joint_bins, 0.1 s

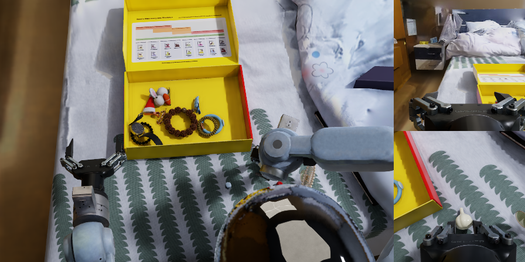R joints 10 39 -71 112 143 18 67, 435 -204 34, 31 -9 -94, -58 -81 -11, 31. L joints 73 -80 -31 -116 -8 24 5, 545 205 179, 96 -14 -24, -15 -99 -1, 103. Camera -41 104 1223, 46 -12 -88, -25 -97 0

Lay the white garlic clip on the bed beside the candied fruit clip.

128 128 128 128 128 128 128 111 128 128 128 128 128 128 128 255
